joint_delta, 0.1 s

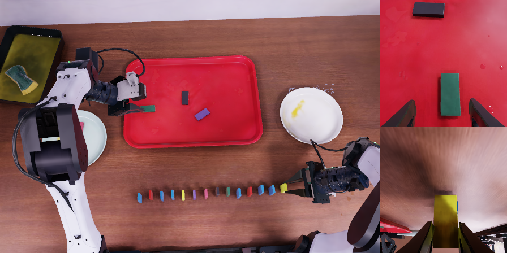R joints -32 93 41 -61 -35 49, 179 -242 44, 2 66 -75, -100 -2 -4, 19. L joints 3 133 97 -52 44 91, 445 161 40, 7 -69 -72, -100 -4 -6, 46. Camera 27 28 902, 36 -1 -93, -4 -100 0

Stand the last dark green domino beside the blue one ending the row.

R499518502500500498493 L499517494505502498500
